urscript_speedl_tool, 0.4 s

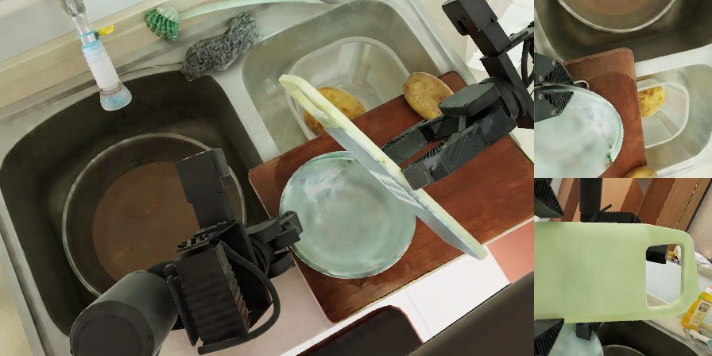R 126 603 192, -83 16 -54, -11 90 43, 104. L 25 727 171, 32 83 46, 88 -44 18, 7. Camera 1015, 0 95 31, 100 0 0

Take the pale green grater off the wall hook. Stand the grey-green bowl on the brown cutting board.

speedl(in_tool([0.021, -0.017, 0.023, 0.14, 0.19, 0.17]), a=5) # right
rq_move(108) # right
speedl(in_tool([0.000, 0.011, 0.029, 0.00, 0.02, -0.01]), a=5) # left
rq_move(255) # left
